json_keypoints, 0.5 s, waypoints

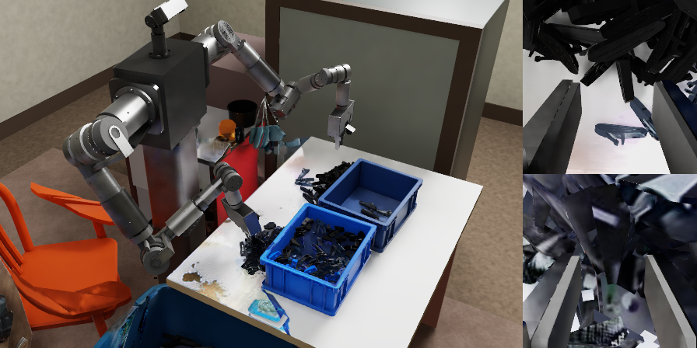R 329 -83 41, 26 13 -96, 79 -60 14, 25. L 507 395 183, 1 0 -100, -12 -99 0, 28. Camera 874 -1473 1332, -28 78 -56, 94 34 0
{"right": {"points": [297.6, -98.0, 156.1, 311.4, -69.4, 38.2, 346.9, -96.4, 44.5]}, "left": {"points": [505.6, 395.5, 303.0, 503.7, 371.6, 183.0, 509.7, 419.4, 183.0]}}

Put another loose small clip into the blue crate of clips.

{"right": {"points": [297.1, -98.1, 155.8, 321.5, -76.6, 39.8, 337.3, -88.6, 42.7]}, "left": {"points": [505.8, 395.3, 302.9, 503.7, 370.9, 182.9, 509.8, 419.9, 183.0]}}
